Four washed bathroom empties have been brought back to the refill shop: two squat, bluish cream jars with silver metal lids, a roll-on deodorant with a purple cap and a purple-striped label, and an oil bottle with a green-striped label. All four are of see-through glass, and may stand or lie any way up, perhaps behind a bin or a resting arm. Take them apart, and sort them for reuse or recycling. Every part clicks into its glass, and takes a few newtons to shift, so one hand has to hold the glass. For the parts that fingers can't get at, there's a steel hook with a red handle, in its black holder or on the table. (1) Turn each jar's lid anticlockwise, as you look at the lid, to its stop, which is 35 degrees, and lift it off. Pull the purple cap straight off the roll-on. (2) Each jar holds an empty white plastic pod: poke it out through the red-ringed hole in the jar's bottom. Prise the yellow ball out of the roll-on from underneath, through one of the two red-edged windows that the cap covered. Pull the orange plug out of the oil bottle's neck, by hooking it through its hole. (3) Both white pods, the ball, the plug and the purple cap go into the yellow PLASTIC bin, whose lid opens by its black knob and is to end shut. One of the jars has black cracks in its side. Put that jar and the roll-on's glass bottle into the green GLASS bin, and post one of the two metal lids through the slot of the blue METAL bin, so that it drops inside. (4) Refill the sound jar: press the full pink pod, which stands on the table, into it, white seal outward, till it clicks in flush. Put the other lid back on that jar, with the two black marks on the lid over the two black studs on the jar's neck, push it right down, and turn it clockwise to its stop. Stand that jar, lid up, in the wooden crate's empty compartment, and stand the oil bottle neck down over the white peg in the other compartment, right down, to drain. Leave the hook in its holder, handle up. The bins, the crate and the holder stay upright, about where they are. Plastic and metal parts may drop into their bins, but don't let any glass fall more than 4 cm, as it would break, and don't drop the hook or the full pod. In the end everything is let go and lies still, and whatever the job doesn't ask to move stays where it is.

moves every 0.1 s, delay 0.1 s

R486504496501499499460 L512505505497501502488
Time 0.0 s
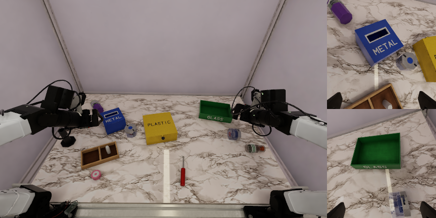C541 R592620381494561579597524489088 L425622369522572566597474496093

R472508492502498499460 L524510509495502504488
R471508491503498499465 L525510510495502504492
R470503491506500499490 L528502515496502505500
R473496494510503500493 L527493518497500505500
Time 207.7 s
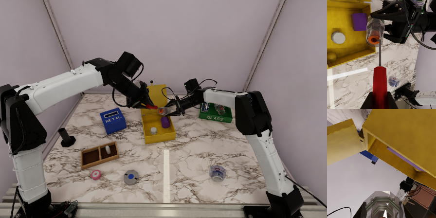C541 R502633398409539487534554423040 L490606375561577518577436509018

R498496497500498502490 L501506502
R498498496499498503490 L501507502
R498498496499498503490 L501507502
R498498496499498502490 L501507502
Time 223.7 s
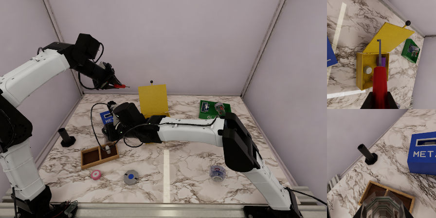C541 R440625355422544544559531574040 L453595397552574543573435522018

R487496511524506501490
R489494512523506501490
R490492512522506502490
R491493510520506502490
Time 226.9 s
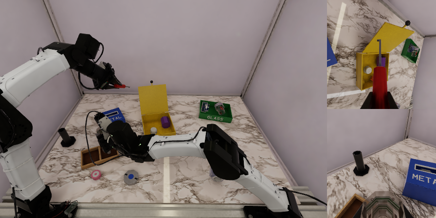C541 R435628357424527559561501579040 L453595397553574543573435522018

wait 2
R500498499
R499502500
R498506500
R498509501
R498512501
R497513501
R497516501500500499490
R497519500
R496522500
R496522500
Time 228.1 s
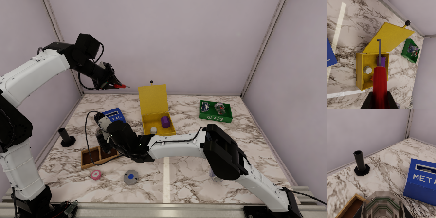C541 R435628357423527558561501579040 L453595397553574543573435522018

R497521500
R497518500
R497514500
R497514500
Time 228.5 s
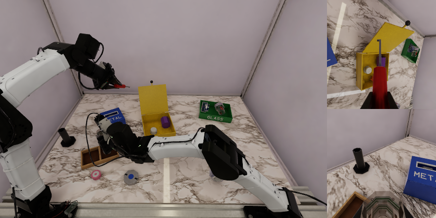C541 R435630357424528558561501579040 L453595397553574543573435522018

R497514500
R498514500
R498510500
R499504500
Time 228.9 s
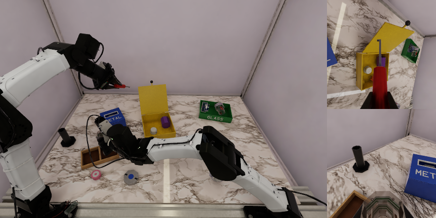C541 R434635357424528558561501579040 L453595397553574543573435522018

R499497499
R499494499
R500495499
R500496500
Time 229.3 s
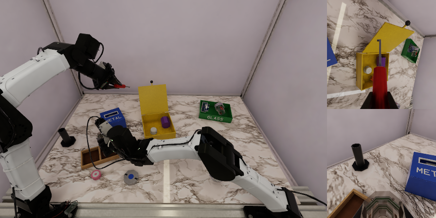C541 R434635357424528558561501579040 L453595397553574543573435522018

R500496500
R500497500
R500497500
R500497500
R500497500
R500497500
R500497500
R500497500
R500497500
R500497500
R500497500
R500497500
R500497501
R501497501
R500497501
R500500501500500499490
R500502501
R500505501
R500507501500500498490
R500509501
R500511501
R500511501
R500511501
R500511501
R500511501
R500511501
R500510501
R500510501
R500507501
R500502501
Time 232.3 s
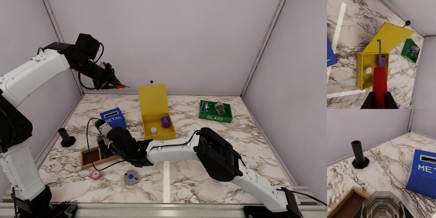C541 R434638357424530558561500580040 L453595397552574543573435522018

R500498501
R500496500
R500496501
R500496501
R500496501
R500496500
R500496500
R500496500
R500496501
R500497500
R500497500
R500497500
R500497500
R500497500
R500497500
R500497500
R499501500
R499504500501500502490
R498509500
R498514500
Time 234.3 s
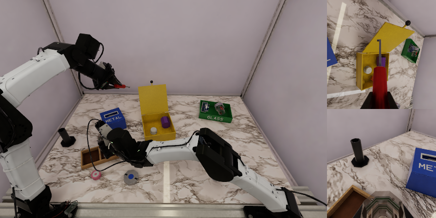C541 R434638357424529558561500580040 L453595397552574543573435522018

R499522500501500502490
R499529500
R500537499
R501545498499500497490
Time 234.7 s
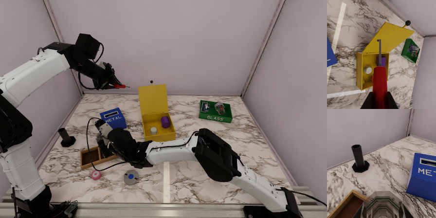C541 R433637358423524559561501579040 L453595397552574543573435522018

R502543497498500496490
R503540497498499495490
R503534496498499495490
R503528497498499496490
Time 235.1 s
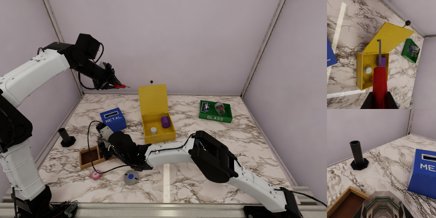C541 R433641358423524559561501579040 L453595397552574543573435522018

R503528497498499496490
R503528497498499496490
R503527497498499496517
R503526497498499496517
R502519497498499497517
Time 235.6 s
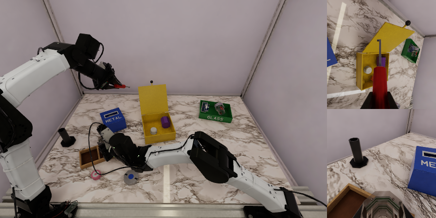C541 R433645358423525559561501579055 L453595397552574543573435522018

R501511498499499497500
R501507498
R501506499
R501506499
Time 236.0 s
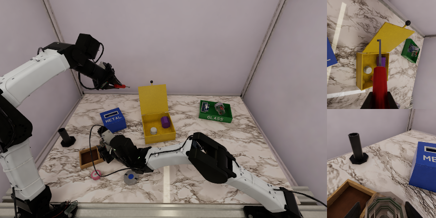C541 R433646357423525559561501580056 L453595397553574543573435522018

R510500493499501499500
R518494487500501501500
R526491480500501500500
R525466477501501504500
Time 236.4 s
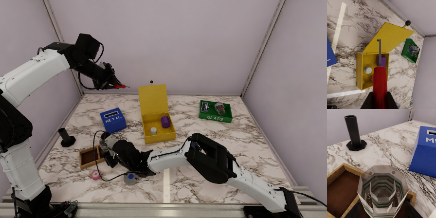C541 R440655353425532557560499580056 L453595397553574543573435522018

R527455478497504503538
R528452481494508503538
R533450487490512504524
R540453491488514503500
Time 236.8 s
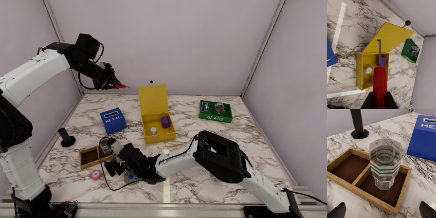C541 R449651346428538557563502578093 L453595397553574543573435522018

R541460494488515501500
R544468495487515500500
R546474494486515498500
R549479493486515497500
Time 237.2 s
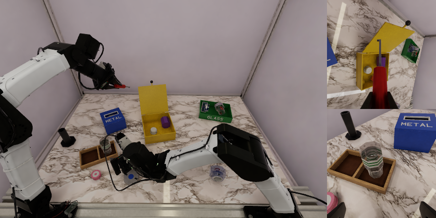C541 R461646343435547560571509570093 L453595397553574543573435522018

R551478494486515497500
R552477495487515498500
R552479496487515497500
R554480496487516497500
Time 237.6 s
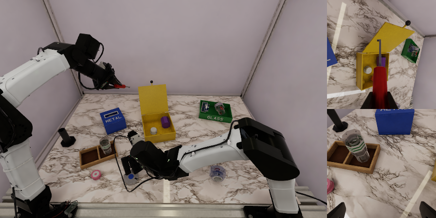C541 R473643340442557559577515562093 L453595397553574543573435522018

R555481497487516496500
R556484497487516495500
R558485497486515495500
R559486497486515495500
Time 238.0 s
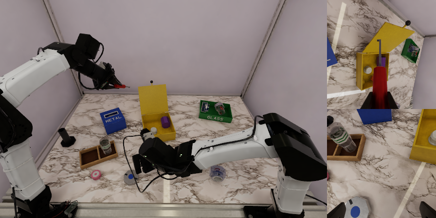C541 R485640337451566557584519551093 L453595397553574543573435522018

R560489498486515494500
R560489497485515494500
R560491495485515494500
R560492494485514494500
